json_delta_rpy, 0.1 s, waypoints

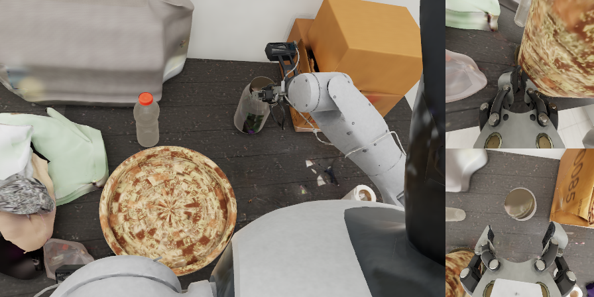R 553 -88 225, 64 9 -76, 14 -99 0, 107. L 181 305 52, 94 -22 -26, -10 -90 42, 0. Camera -1 204 855, 51 -18 -84, -9 -98 16

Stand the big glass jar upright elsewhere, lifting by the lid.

{"right": {"position": {"x": 30.8, "y": 7.1, "z": -20.0}, "rotation": {"roll": 0.1, "pitch": 0.4, "yaw": -0.1}, "grip": 0.90}, "left": {"position": {"x": -0.4, "y": -0.1, "z": -0.7}, "rotation": {"roll": 0.0, "pitch": 0.2, "yaw": -0.4}}}
